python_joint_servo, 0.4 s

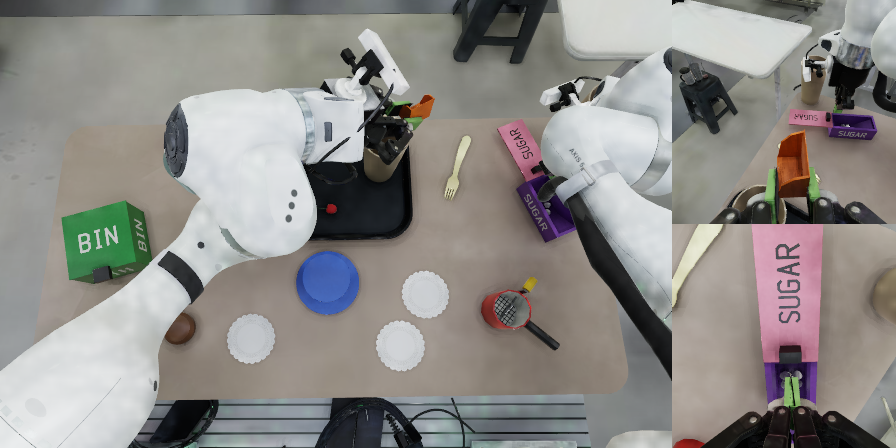R joints 38 21 -46 -106 17 121 -34, 618 -442 99, 0 0 -100, 37 -93 0, 0. L joints -48 16 12 -94 -60 153 67, 619 -118 325, 37 -75 -54, -88 -47 5, 26. Camera 314 -17 875, 25 1 -97, -1 -100 -1
right.servo_j([0.668, 0.368, -0.796, -1.858, 0.293, 2.108, -0.601])
right.gripper.move(0.000)
left.servo_j([-0.846, 0.287, 0.204, -1.635, -1.047, 2.672, 1.170])
left.gripper.move(0.026)

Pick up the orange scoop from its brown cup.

left.servo_j([-0.826, 0.204, 0.267, -1.602, -0.962, 2.401, 0.619])
left.gripper.move(0.000)
